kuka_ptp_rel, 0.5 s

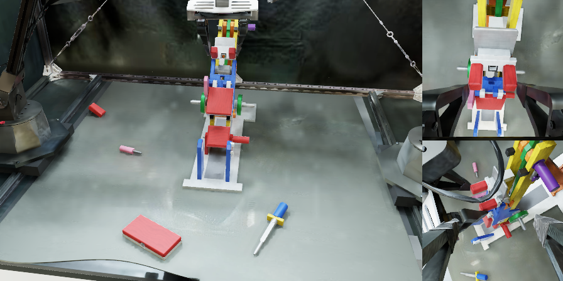R joints -48 -3 -5 40 74 -13, 221 -91 348, -16 71 -69, 73 -38 -57, 66. L joints 11 25 -34 12 95 -82, 136 -1 237, 19 -2 -98, 7 -100 3, 57. Camera -745 -87 587, 82 11 -56, 13 -99 0

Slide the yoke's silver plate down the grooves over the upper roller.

R: GRIP(66.3)
L: PTP_REL {A1 -0.44, A2 -0.57, A3 2.09, A4 0.00, A5 -1.39, A6 -0.73}
L: GRIP(17.4)
